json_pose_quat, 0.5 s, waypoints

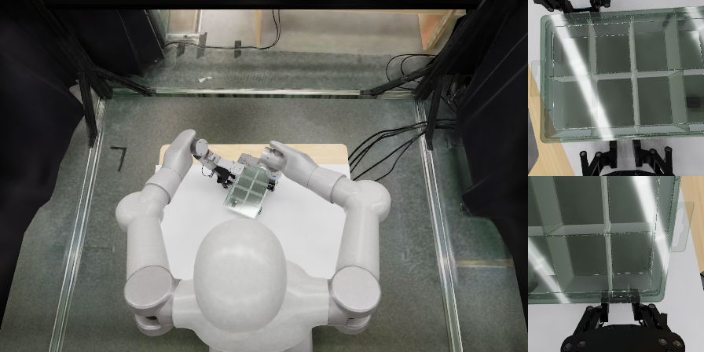R 435 -59 34, -2 0 -100, 92 -39 -2, 26. L 459 109 25, -18 -44 -88, -92 38 0, 18. Camera 2 -37 1374, 33 1 -94, 0 -100 -1
{"right": {"position": [0.435, -0.059, 0.034], "rotation": [0.006, -0.833, -0.554, 0.008], "gripper": 0.026}, "left": {"position": [0.459, 0.109, 0.025], "rotation": [0.204, 0.538, -0.806, 0.138], "gripper": 0.018}}

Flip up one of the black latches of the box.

{"right": {"position": [0.435, -0.061, 0.037], "rotation": [-0.048, -0.828, -0.554, 0.074], "gripper": 0.014}, "left": {"position": [0.459, 0.109, 0.024], "rotation": [0.204, 0.538, -0.806, 0.137], "gripper": 0.019}}
